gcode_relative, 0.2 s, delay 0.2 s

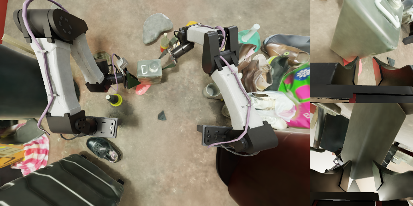R 365 15 145, -41 79 -45, -70 -59 -40, 52. L 263 148 130, 35 -86 -37, -72 -50 49, 33. Camera 67 5 741, 11 5 -99, 7 -100 -4

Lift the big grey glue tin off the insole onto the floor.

T1 G91 G1 X-0.8 Y1.6 Z-0.3 A0.0 B0.2 C-0.1 S50.8
T2 G91 G1 X1.1 Y-1.7 Z-0.1 A0.0 B0.0 C0.0 S34.1
